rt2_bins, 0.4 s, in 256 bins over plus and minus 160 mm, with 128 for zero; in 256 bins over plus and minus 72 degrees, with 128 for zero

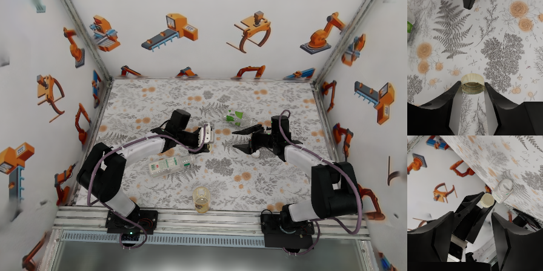R 310 -108 127, 40 76 -51, -70 -10 -71, 52. L 284 10 101, 7 -85 -52, -99 0 -15, 29. Camera -135 6 942, 49 2 -87, 3 -100 -1

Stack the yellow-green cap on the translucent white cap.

0 126 157 140 141 99 152 116 134 147 149 98 139 125 192
